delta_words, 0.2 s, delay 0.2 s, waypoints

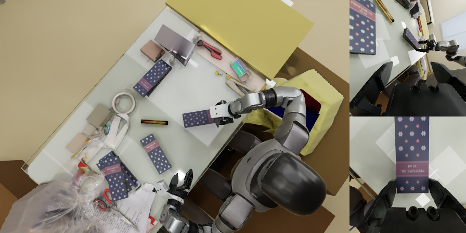R 171 1100 160, -41 91 -7, -15 1 99, 61. L 25 1004 -76, 30 45 84, 57 -79 22, 81. Camera 1131, -1 99 14, 100 1 0

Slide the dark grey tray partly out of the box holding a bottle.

R right 10 near 35 ccw 20 close 3 L right 20 down 20 away 30 tipnear 1 cw 7 tipright 15
